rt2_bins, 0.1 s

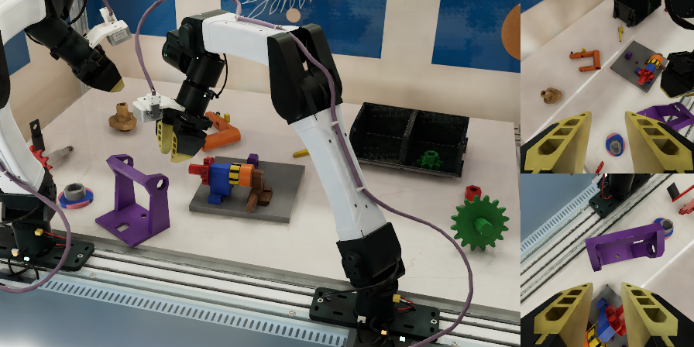R 175 104 144, -36 31 -88, 65 76 0, 35. L 269 252 229, 45 -49 -74, -74 -67 0, 40. Camera -816 -344 756, 82 23 -52, 27 -96 0

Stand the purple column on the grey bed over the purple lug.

0 126 129 125 129 128 137 156 128 128 128 128 128 128 145
